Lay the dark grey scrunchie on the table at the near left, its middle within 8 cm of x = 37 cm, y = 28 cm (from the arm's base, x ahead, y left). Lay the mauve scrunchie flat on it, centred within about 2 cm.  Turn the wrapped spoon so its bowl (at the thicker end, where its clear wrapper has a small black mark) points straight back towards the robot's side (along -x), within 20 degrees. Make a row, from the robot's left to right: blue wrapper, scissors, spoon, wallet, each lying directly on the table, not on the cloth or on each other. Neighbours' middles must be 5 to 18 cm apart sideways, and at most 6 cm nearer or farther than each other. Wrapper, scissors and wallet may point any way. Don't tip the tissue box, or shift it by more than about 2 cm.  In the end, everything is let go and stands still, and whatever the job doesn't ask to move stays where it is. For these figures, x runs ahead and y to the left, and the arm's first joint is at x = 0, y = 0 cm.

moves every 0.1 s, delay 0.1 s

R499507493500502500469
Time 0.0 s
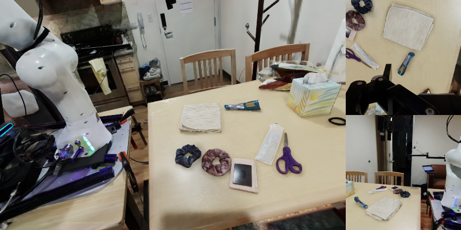C533 R499503437514598486485516598088e384442389

R498514485501504501469
R497529468501509501471
R496540454503513501482
R493552442504517500492
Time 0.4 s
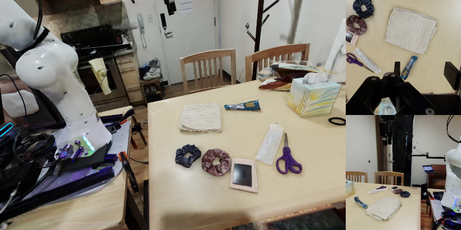C533 R499510430510598485490516598056e383442389

R490559435504519500500
R487563433505521500500
R486564433505521499500
R487564433506522499500
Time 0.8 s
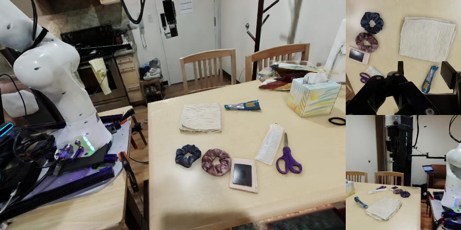C533 R497526412505599486506514599057e380443388

R487564434506522499500
R488564434505522499500
R489564434505522499500
R490564434504522499500
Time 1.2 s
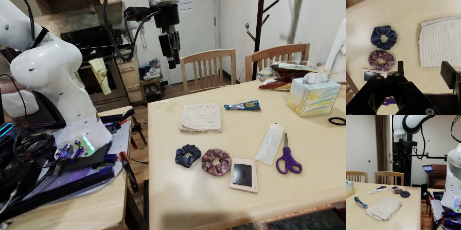C533 R494546391502600490527509596057e379443388

R492566433504521499500
R494570436503521500500
R495574438503521500500
R497581447503521501500
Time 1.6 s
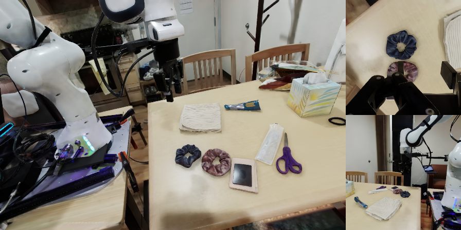C533 R491565371501600495547504588057e387442387

R498587453503521501500
R500588466503520501500
R502587476503519501500
R503571486502514501500
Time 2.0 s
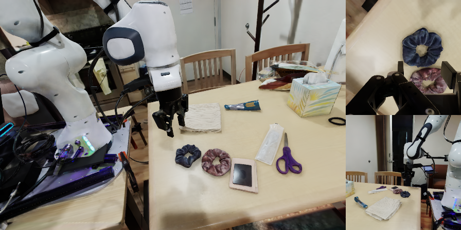C533 R489591358501600499565500576057e410442382

R505556491501510501500
R507534494500506500500
R509517496500504500500
R509506498
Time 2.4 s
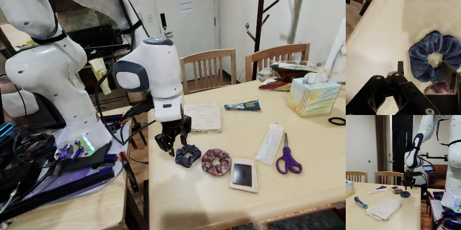C533 R488604356499600500570501571057e426446379

R509501499
R507500500
R506501500
R504501501
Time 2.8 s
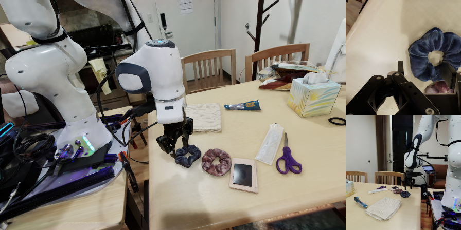C533 R489605355499600500571500571057e428447378

R503502501
R502502501
hold
hold
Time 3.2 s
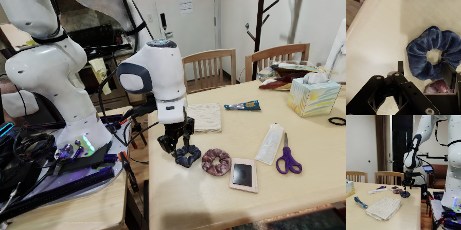C533 R490605355500600500572500570057e429447378

hold
hold
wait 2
R501506499
R502513498
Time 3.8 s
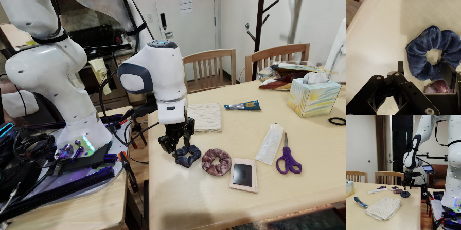C533 R490606355500600500572500570057e430447378

R502521498
R502527498
R501527497
R501525496
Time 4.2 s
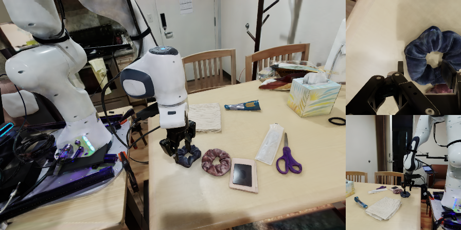C533 R490611356500600500573500569057e435450377

R499519495
R499513495
R498507496
R497503497
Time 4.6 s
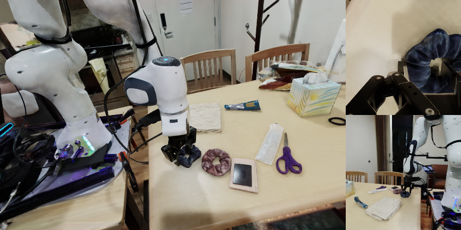C533 R490616356499600500573501569057e440453376

R498501497
R498499497
R498499497
R498499497
R498499497
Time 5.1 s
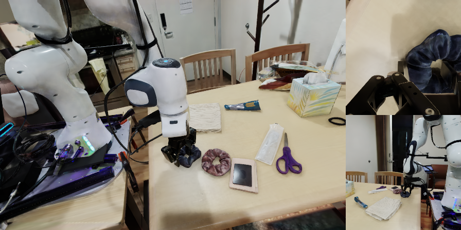C533 R490617356499600500573501569057e441453376

R498499497
R498499498500499499460
R499499500500499500460
R499499501500500500460
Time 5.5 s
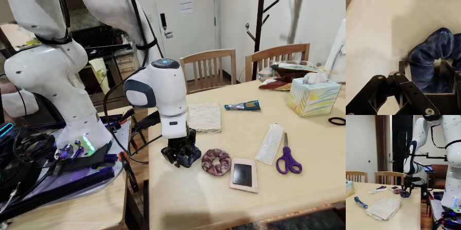C533 R490617355500600500572500570049e441453375

R498499502500500500460
R498499502500500500466
R499499501500500500473
R499499501500500500474
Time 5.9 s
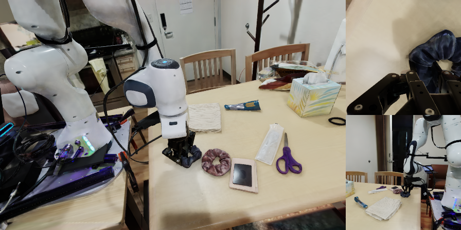C533 R490617355500600500571500570026e440453375

R500499500500500500474
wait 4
R500492500
R500485500
R499472501
R498461501
R496458501
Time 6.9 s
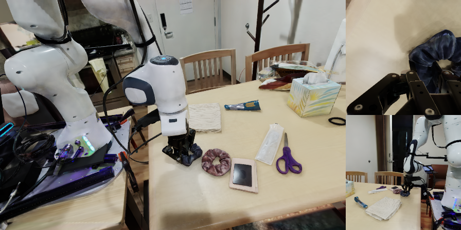C533 R491612355501600500571499570026e436451376

R495459501
R493471501
R492483501
R493493501
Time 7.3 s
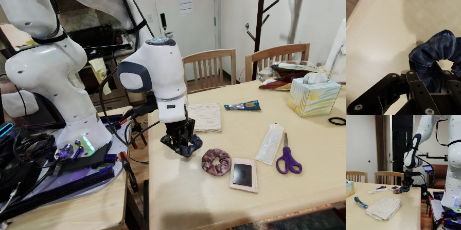C533 R491603355502600501571498571026e427446378

R493498500500501503490
R495500500500501503490
R497499499
R499498499
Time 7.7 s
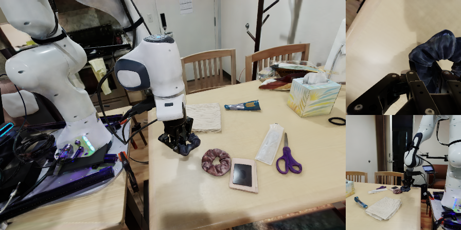C533 R489603355500600501571499570026e425446379

R501498499
R502498499
R502499499
hold
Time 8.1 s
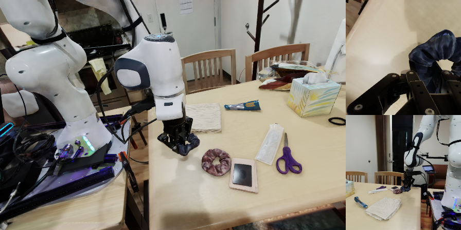C533 R489602355500600501571500570026e425445379

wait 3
R499501509
R497500518500498500490
R494499538500496500490
R490498556500494500490
R486495574500492499490
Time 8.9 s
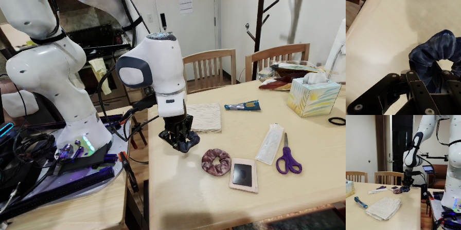C533 R490602360499600500570500572026e424445380

R484493584500491499490
R482492588500490498490
R481491588500490498490
R481492587500490498490
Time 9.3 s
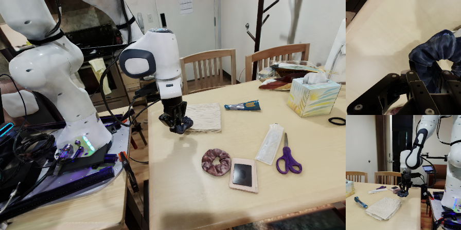C533 R486601389498600500561501579026e419443387

R481492586500490498490
R481493585500491499490
R481493585500491499490
R482494585500491500490
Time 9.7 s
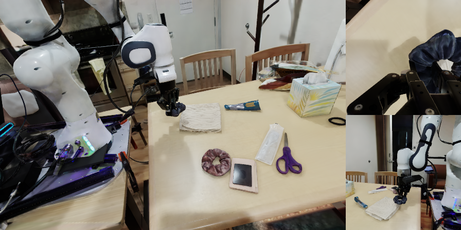C533 R481599416500600500551500586026e415443393

R485495586501491500490
R488504582501491500490
R489514577501492501490
R492531556500494502490
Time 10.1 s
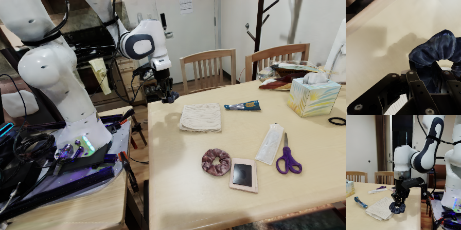C533 R477596438502600500543499590026e415443397

R495544538501495503490
R499549522502498502490
R501548513503499502490
R502541509503500502490
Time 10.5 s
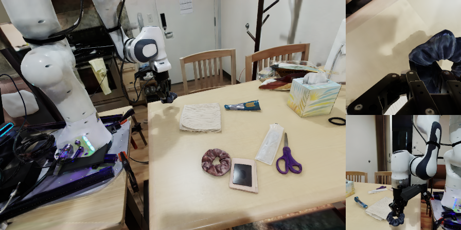C533 R475605448501600498538501592026e425447402

R501534509
R501526510
R501521510
R500517510
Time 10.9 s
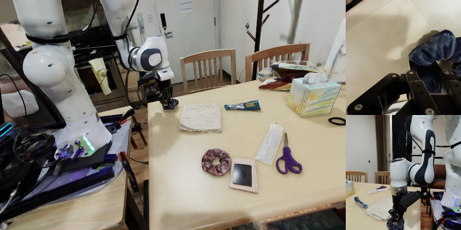C533 R475613448499600498538502592026e434452406

R500514509
R500511508
R500508508
R500507507502500499516
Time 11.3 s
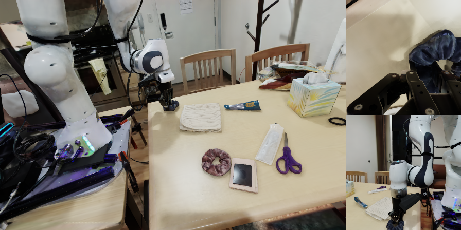C533 R475616448499600498538502592026e437453408

R500507507502500499516
R499506506502500499516
R499505504502500500510
R500503502
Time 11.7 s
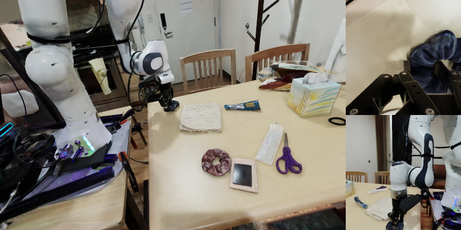C533 R475617450500600500538500592042e438454409

hold
hold
hold
hold
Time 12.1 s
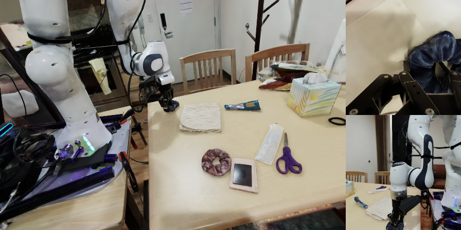C533 R475618450500600500538500592042e439455409

hold
R498496495
R495493492
R494481492
R493468493
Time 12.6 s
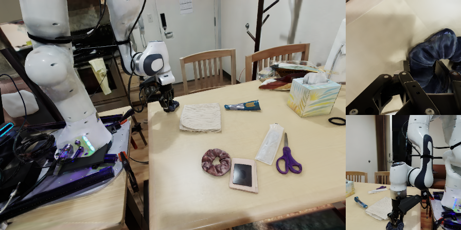C533 R475618449500600501539500592042e438454408

R497449484499492500500
R501434472498484500500
R510439447498475499510
R516450426497469499510
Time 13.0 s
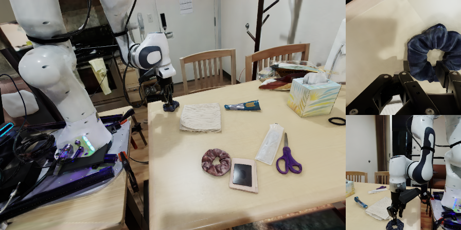C533 R478607448499600503531498595043e431449402

R519469411497466499507
R519483407498465500500
R520492408498465502500
R521496411499464502500
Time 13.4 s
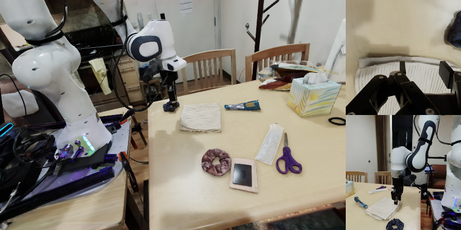C533 R489597420502600501494500600051e419444394

R522497415499464502500
R524497417500464502500
R527498419500463502500
R530499420500463503500
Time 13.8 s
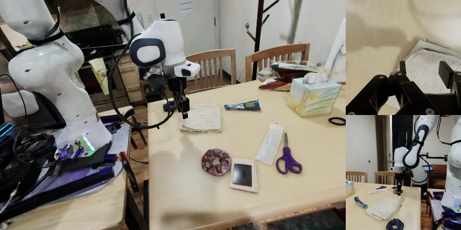C533 R496596396502600500464501593051e420444388

R531504420500463503500
R533508420500463503500
R530517428500465503500
R528524436500468504500
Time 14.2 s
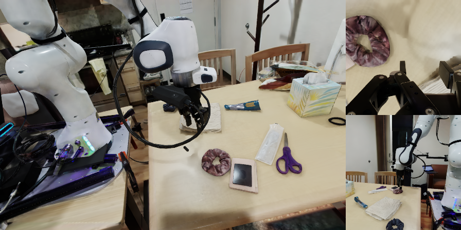C533 R506596367503600500431502572051e428446381

R520529458500476504500
R514531476501483503500
R509523491501489502500
R507513498500493501500
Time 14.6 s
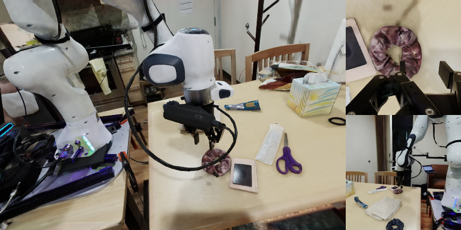C533 R510603356500600500419500559051e436451376

R506505501500496500500
R505500502500497500500
R504498502
R503498502
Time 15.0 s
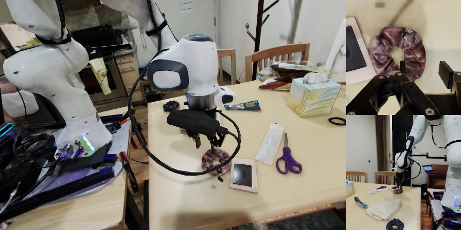C533 R511606355499600500418500557051e440453375

R502499503
R501499503
R500500503
hold
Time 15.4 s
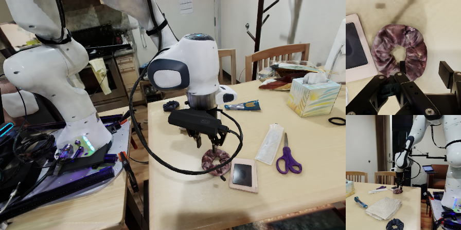C533 R512606355500600500417500556051e440453375

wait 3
R501507498
R502514497
R503522496
R504527495
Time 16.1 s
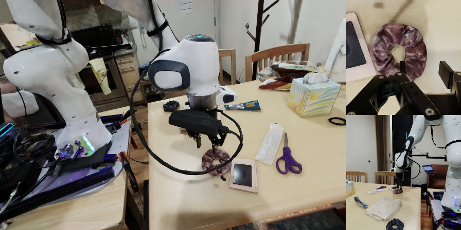C533 R512607356499600500417499555051e441453374

R505527495
R505526495
R503520495
R502514495
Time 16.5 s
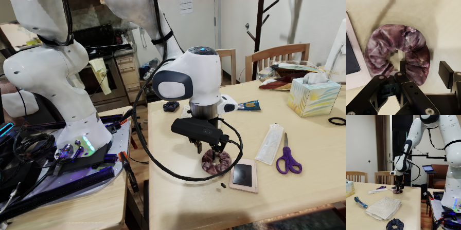C533 R512615356498600501417498555051e446457373

R501508495
R500503495
R501501495
R501500495
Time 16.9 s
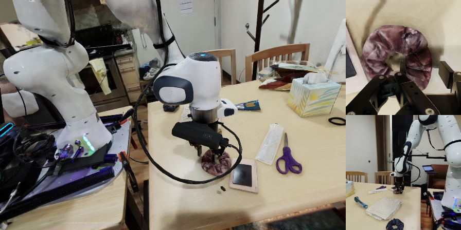C533 R512617356498600501417498555051e448459372

R501500495
R501500495
R501500495
R499501495
R498501497499500499460
R497501499500500499460
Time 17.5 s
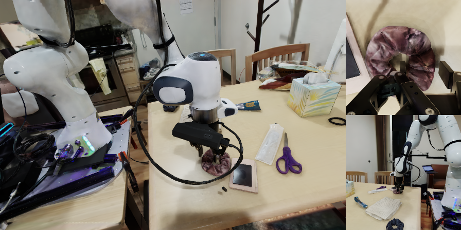C533 R512617355499600500417499555050e448459372

R498500500500501500460
R498500501500501500461
R499499501500500500469
R500499501500500500469
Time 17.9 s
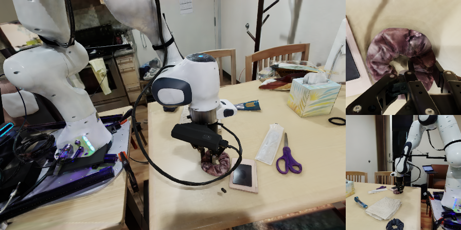C533 R512617355500600500417500555030e448459372

R500499501500500500469
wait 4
R500492501
R500485501
R500472501
R498460501
R496457502
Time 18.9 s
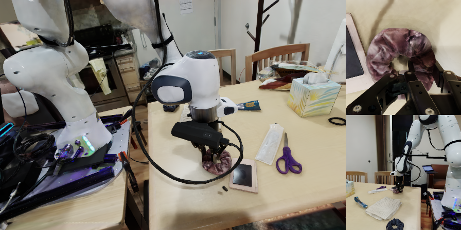C533 R513614354501600499416501555030e446457372

R494457503
R493469503
R492481504
R492491504
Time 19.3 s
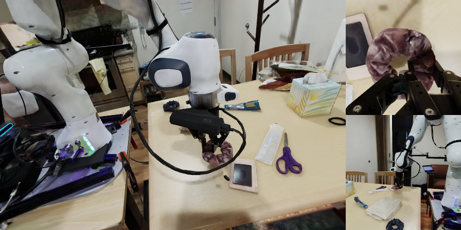C533 R513603354502600499416502555030e439452375

R493496504
R495497503
R496497503
R497496502
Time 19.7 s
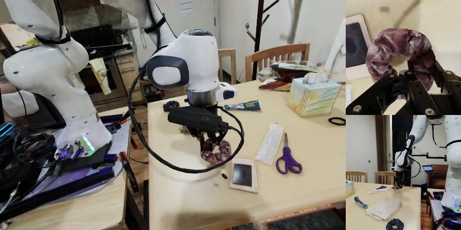C533 R512603355500600499416501555030e438451375

R499496501
R500497501
hold
hold
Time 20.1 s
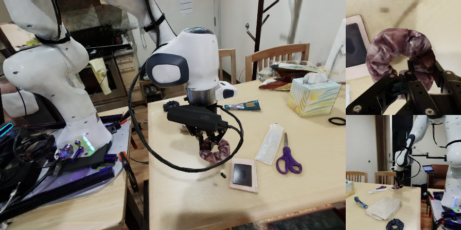C533 R512602355500600500416500555030e437451375

hold
hold
R497500509
R494500518
